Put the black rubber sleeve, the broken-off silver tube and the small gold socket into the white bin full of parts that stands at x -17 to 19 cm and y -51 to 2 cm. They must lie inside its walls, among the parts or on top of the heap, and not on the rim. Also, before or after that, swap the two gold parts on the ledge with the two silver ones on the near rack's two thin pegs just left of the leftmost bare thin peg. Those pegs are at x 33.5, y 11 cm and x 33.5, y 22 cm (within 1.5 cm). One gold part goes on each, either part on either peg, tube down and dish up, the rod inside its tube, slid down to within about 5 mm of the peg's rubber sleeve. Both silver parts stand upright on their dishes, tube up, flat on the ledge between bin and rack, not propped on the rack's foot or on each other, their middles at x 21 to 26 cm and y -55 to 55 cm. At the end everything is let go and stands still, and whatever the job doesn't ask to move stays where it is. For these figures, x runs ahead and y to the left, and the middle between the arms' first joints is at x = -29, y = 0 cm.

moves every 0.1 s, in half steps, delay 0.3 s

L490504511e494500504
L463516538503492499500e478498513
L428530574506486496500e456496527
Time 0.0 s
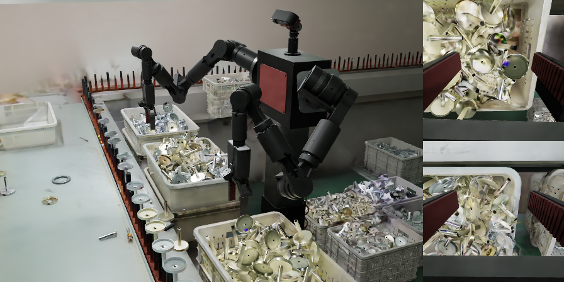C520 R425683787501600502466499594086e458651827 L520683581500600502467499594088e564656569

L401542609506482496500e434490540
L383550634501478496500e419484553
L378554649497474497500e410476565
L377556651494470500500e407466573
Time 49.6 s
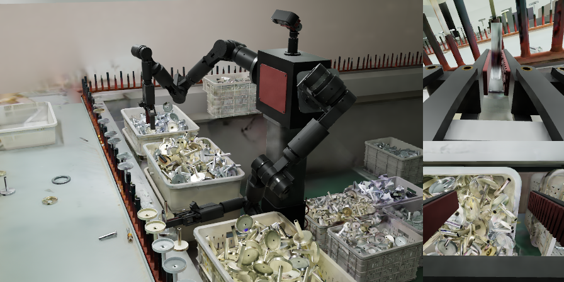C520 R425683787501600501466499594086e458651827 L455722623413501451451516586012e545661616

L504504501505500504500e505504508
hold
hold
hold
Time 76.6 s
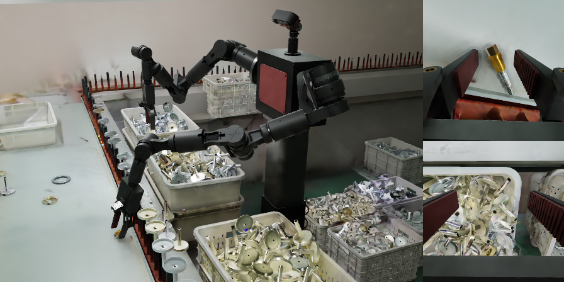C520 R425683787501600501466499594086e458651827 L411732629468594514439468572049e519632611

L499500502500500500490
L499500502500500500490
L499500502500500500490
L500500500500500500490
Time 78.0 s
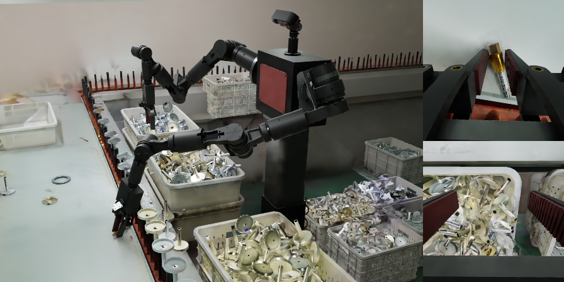C520 R425683787501600501466499594086e458651827 L410733629467593514439468572024e519631613

L500500500500500500490
L500500500500500500495
L500500500500500500495
L493496495499500504495
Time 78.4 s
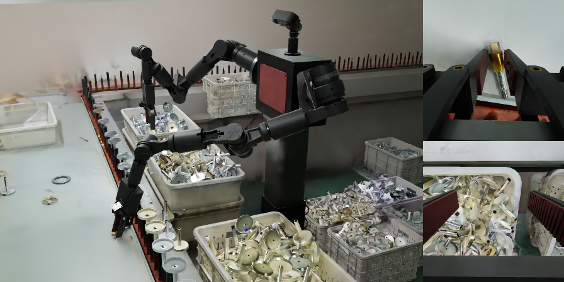C520 R425683787501600501466499594086e458651827 L410734629467593514439467572022e519631613

L486492491498500506505
L487492489498500506500
L488492493500500506500
L488492491498500506500
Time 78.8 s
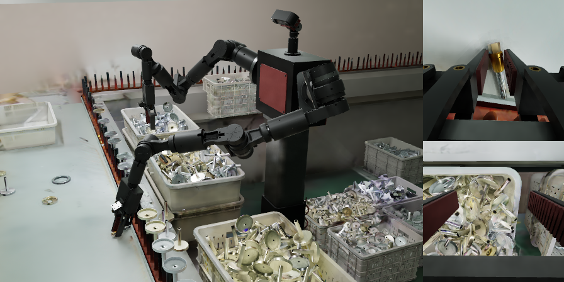C520 R425683787501600501466499594086e458651827 L409733630466593514440467573021e519632612

L489492490
L492494493499500504500
L495486496e505504485
L499476497
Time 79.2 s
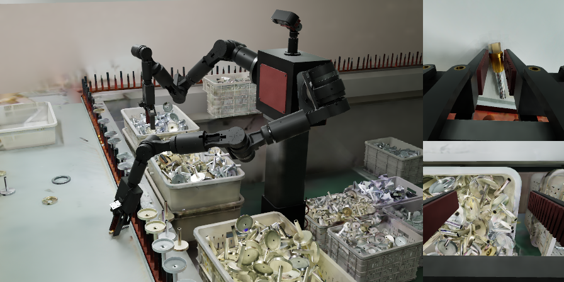C520 R425683787501600501466499594086e458651827 L407732629463592513441465573020e520633610

L499472497
L499472497
L499484497
L499496497
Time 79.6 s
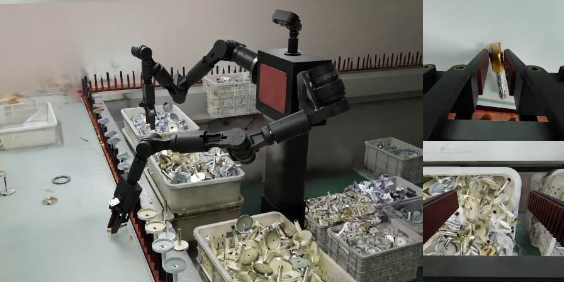C520 R425683787501600501466499594086e458651827 L406728628461591513442465573020e521634607

hold
hold
L484468532498512506500e494492506
L453390613494542521500e485476512
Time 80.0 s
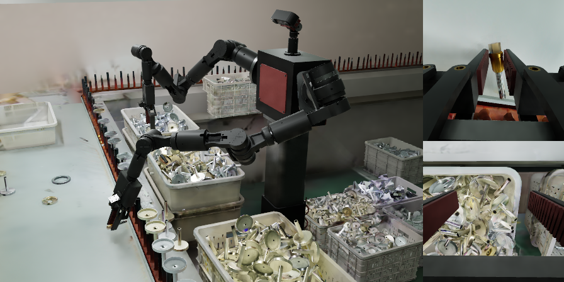C520 R425683787501600501466499594086e458651827 L406725628461591513442465573020e521633606

L437304696491572537500e477460517
L453258734485586548500e473450520
L482354642492550529500e484470513
L504378618493542525500e489476513
L514394607489540524500e490478509
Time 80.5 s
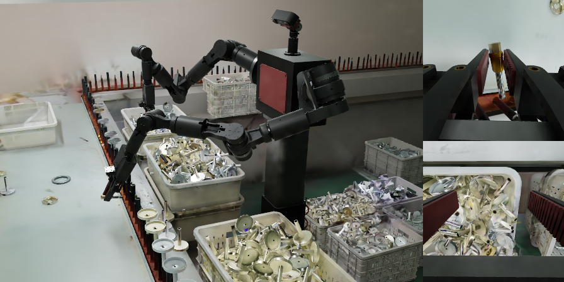C520 R425683787501600501466499594086e458651827 L398698654451584523480463591020e518628607

L505436562495518513500e494484506
L502486513499504502505
hold
hold
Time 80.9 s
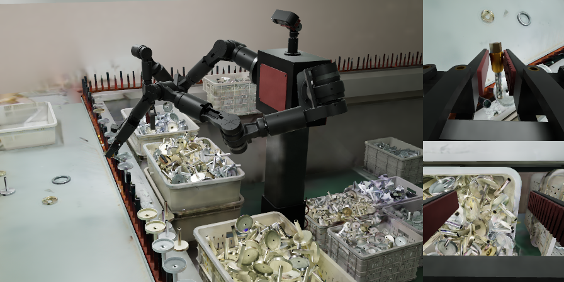C520 R425683787501600501466499594086e458651827 L398671681445576535517469594020e516622610

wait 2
L542528583488524504500e502510530
L653584762464578512500e510528602
L630568716473562509500e508522584
L687574745474574512500e521526601
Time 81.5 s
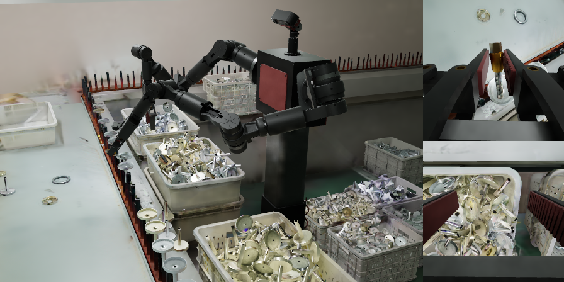C520 R425683787501600501466499594086e458651827 L399673683446577535520471594019e516623613

L633554661479556511500e515518569
L631542642487544506500e518514562
L567522567492524505500e510506531
L530508530497508501500
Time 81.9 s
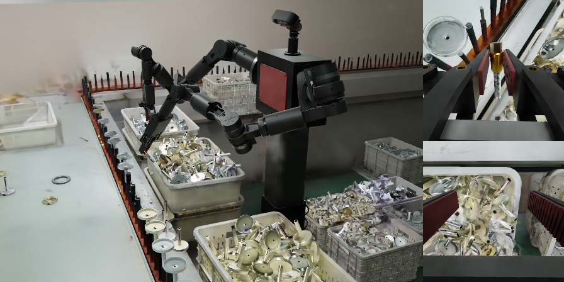C520 R425683787501600501466499594086e458651827 L436690735461581544570495571019e518627629

hold
hold
hold
hold
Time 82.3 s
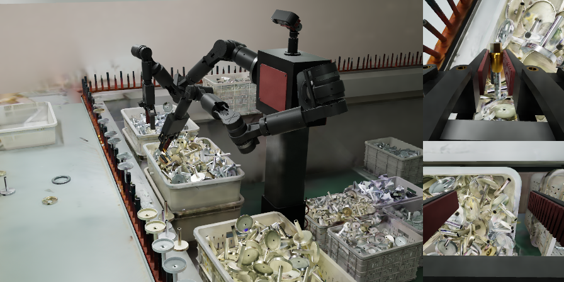C520 R425683787501600501466499594086e458651827 L443692743464582544577499564019e520629636

L500512500
L500524500
L502526501
L502528501e495492492
L500524500e491486490
L502512501500502500517
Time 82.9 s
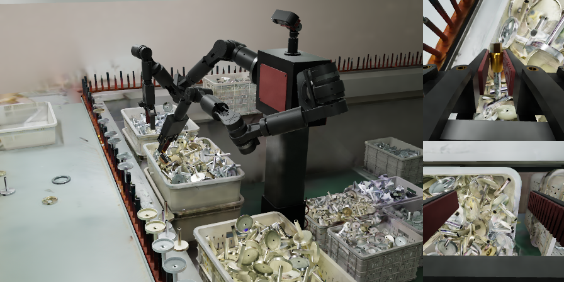C520 R425683787501600501466499594086e458651827 L442694742463582544576500565019e520629635

L499504497500500500517
L501502498500500500514
hold
hold
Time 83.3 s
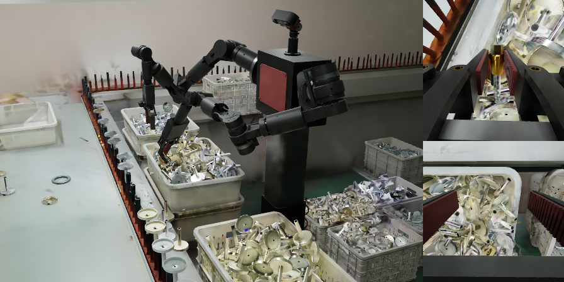C520 R425683787501600501466499594086e458651827 L443698743463582545577500564031e519628635

hold
hold
L501488498
L501476496
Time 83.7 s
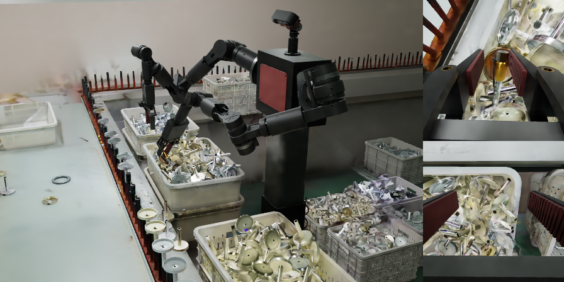C520 R425683787501600501466499594086e458651827 L443698743463582544577500564034e519628634

L501472496
L501470498e485470488
L503470497e483466488
L498470493
L499470496
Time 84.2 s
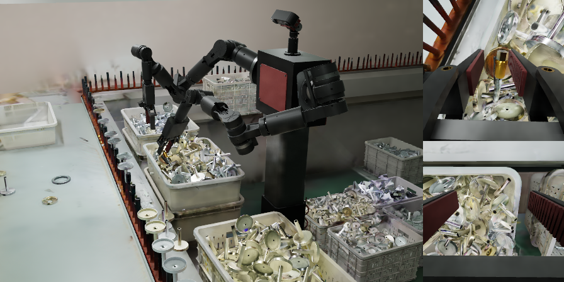C520 R425683787501600501466499594086e458651827 L444694742464582544577499564034e518626633

L501478496
L501490498
Le496488499
Le496488499
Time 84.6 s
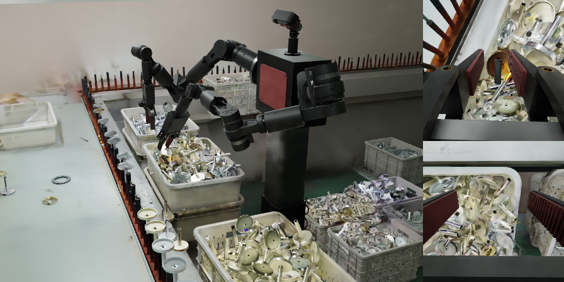C520 R425683787501600501466499594086e458651827 L444689741463582544577500564034e516622631

hold
hold
hold
hold
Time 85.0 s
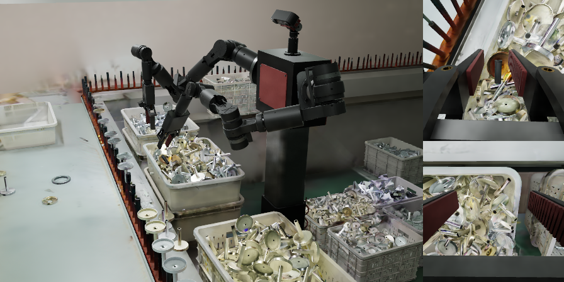C520 R425683787501600501466499594086e458651827 L444688741463582544577500564034e516621630

L502504494498498499500e500500500
L505512481496494499500e500504494
L508522460492490499500e502512484
L509530440489486500500e505518474
L514536422487480502500e506524466
L516538408487474502500e508526460
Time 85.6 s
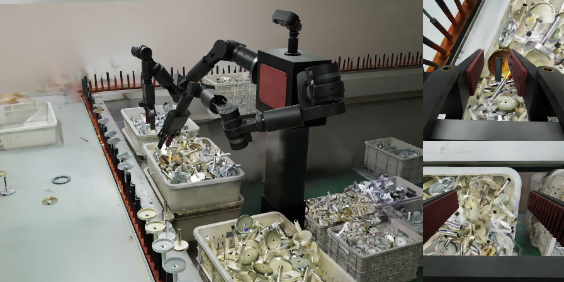C520 R425683787501600501466499594086e458651827 L445690737462583540574501568034e516622628

L517534400487472506500e511530453
L516526393490470509500e514534450
L519516390491466512500e517534447
L521506390495464515500e521532448
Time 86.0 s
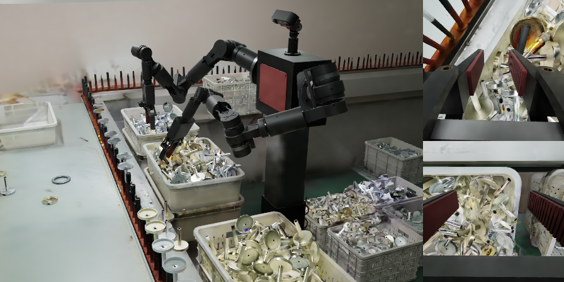C520 R425683787501600501466499594086e458651827 L448697719454585525559508580034e517627621

L523494396500466517500e524534447
L526486401504466518500e526532446
L525480407508466520500e527528450
L528472419512468519500e525524454
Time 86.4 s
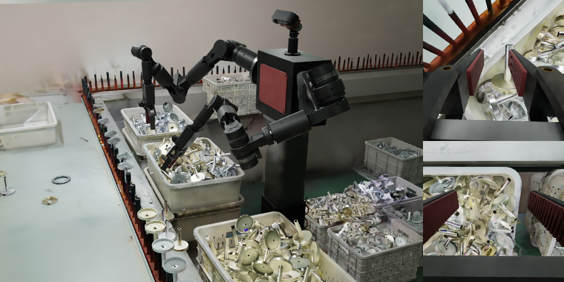C520 R425683787501600501466499594086e458651827 L451698699442581510537515592034e521632612

L529468426513472517500e526522458
L528470436513476517500e523518466
L522474451512480515500e518514473
L517480464509486510500e513510481
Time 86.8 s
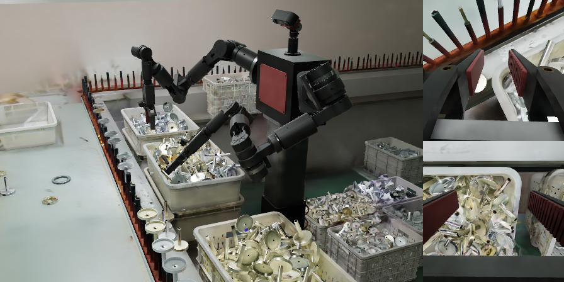C520 R425683787501600501466499594086e458651827 L456692680430572499510510599034e526638602

L512490479505492504500e508506490
L505498491e503502497
hold
hold
